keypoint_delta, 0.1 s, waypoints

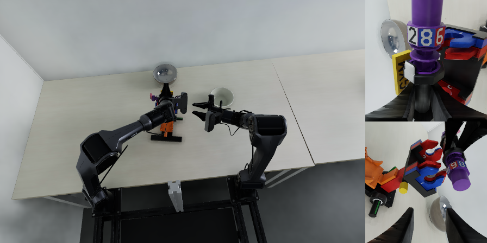R 49 827 511, -88 24 42, 5 -82 57, 33. L -88 789 540, -10 70 71, -6 70 -71, 16. Camera 998, -1 88 47, 100 1 0

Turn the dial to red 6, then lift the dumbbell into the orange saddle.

R499500499500502499501494503 L499508500504487513502510490
